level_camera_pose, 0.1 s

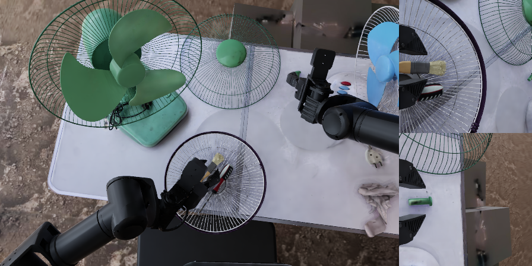R 328 935 396, 10 79 60, 99 0 -16, 42. L 28 939 101, 38 79 47, 78 0 -63, 39. Camera 993, 0 98 22, 100 0 0
R582734349510579560599500484042 L507735275538579547578500437039

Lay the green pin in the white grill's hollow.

R583738352509579561599500486042 L505726274539578548577501437040
